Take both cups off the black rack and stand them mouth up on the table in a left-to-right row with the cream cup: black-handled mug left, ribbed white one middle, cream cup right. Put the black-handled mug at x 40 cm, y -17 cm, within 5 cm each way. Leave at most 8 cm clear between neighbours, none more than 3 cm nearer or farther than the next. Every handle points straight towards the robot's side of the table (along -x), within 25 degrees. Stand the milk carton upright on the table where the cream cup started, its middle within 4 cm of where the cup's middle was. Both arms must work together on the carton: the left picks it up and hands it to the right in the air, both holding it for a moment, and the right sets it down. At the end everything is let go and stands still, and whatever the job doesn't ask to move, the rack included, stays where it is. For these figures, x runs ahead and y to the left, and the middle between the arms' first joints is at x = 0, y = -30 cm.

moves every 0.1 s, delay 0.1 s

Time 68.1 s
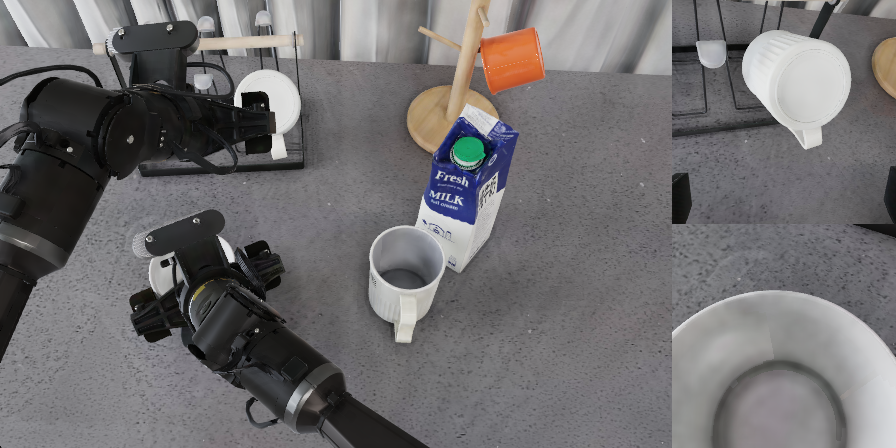C558 R461666330466572560589504546099 L469629358520576562598483488099

R523440467506500499500 L496475522518502512500
R522440469506500500500 L494471518517501509500
R521448474506500499500 L492468514516501506500
R517465485505501498500 L490465511516500504500
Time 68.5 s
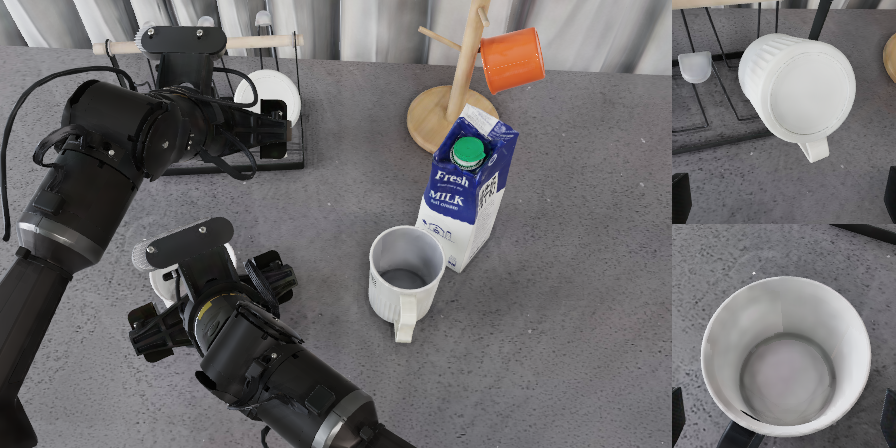C558 R464654320464572560588505547099 L470632362516575564598492485099

R514478493505501497500 L489464511516500504500
R511484498505501497500 L489464511516500504500
R510486499505501497500 L489465510515500504500
R510485499505501498500 L491468508513499503500
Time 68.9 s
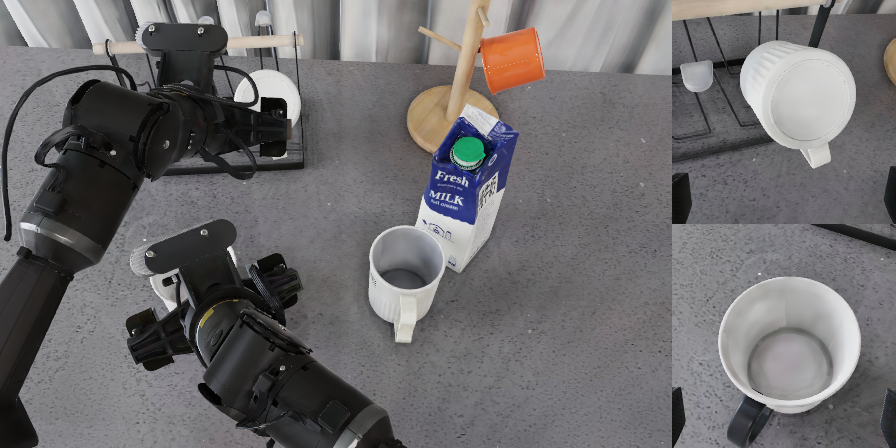C558 R466650317464571560588505547099 L470630363516573566598494484099

R509484499505501498500 L493476506510499502500
R507486500504501498500 L496485505507500501500
R505491500503500499500 L498493503503500500500
R503496500 L499500502
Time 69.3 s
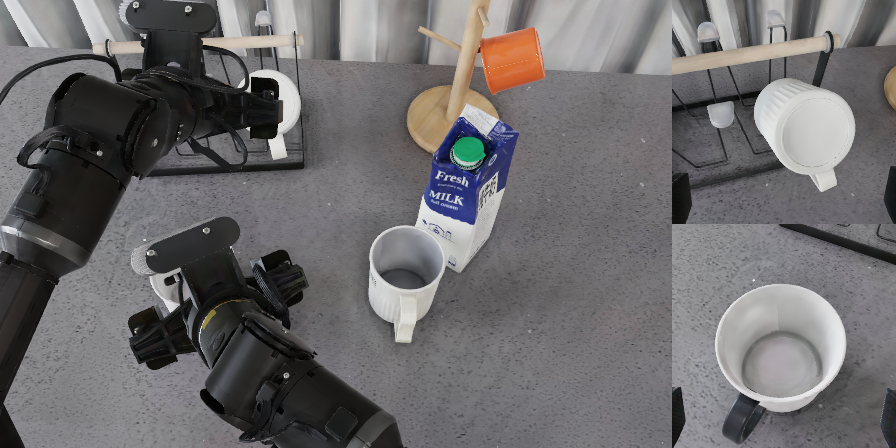C558 R467647317465570563589502546099 L468623365514567573599497483099

L499502501
L499501501
hold
hold
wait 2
